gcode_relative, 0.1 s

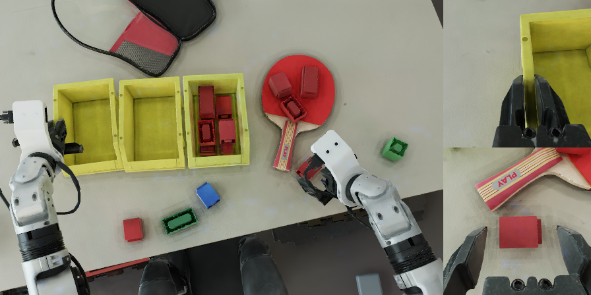R 276 -260 35, 56 31 -77, 47 -88 -2, 70. L 468 200 72, 79 -11 -60, -14 -99 0, 11. Camera 145 -45 838, 26 -6 -96, -23 -97 0

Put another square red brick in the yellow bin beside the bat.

T1 G91 G1 X0.1 Y0.5 Z-1.3 A0.0 B0.4 C0.2 S29.3
T2 G91 G1 X0.0 Y0.0 Z0.0 A0.0 B0.0 C0.0 S0.0
